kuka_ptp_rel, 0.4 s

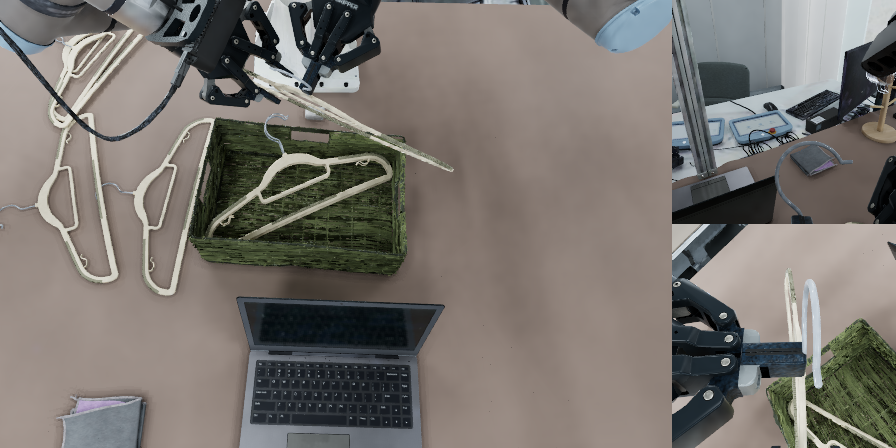R joints 46 -56 108 -57 138 38, 426 -48 357, -5 67 -74, 74 -47 -48, 36. L joints -21 -128 -119 -113 -61 -38, 463 -5 400, 75 -46 -47, -51 -86 1, 3. Camera 855 -11 824, -42 7 -91, 5 100 5

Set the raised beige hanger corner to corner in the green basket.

R: PTP_REL {A1 0.07, A2 0.16, A3 0.00, A4 -0.46, A5 0.09, A6 -0.29}
R: GRIP(0.0)
L: PTP_REL {A1 0.04, A2 0.01, A3 -0.02, A4 0.03, A5 0.05, A6 -0.02}
L: GRIP(0.5)
